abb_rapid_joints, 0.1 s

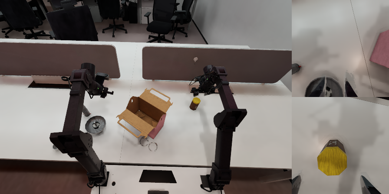R joints 0 132 143 -88 -1 -9, 483 -292 152, 19 2 -98, 17 -98 2, 73. L joints 7 96 109 -77 9 20, 379 322 251, 41 -11 -91, -26 -97 0, 24. Camera -100 75 817, 64 0 -77, 2 -100 2
T_ROB_R: MoveAbsJ [0.4,131.9,143.5,-87.9,-0.8,-9.1], vmax, fine, tool0;
T_ROB_R: g_MoveTo 73.0;
T_ROB_L: MoveAbsJ [7.4,95.7,109.0,-77.2,8.7,20.5], vmax, fine, tool0;
T_ROB_L: g_MoveTo 23.5;

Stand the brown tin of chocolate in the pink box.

T_ROB_R: MoveAbsJ [0.5,140.1,149.5,-91.9,-0.7,-11.6], vmax, fine, tool0;
T_ROB_R: g_MoveTo 74.3;
T_ROB_L: g_MoveTo 24.0;
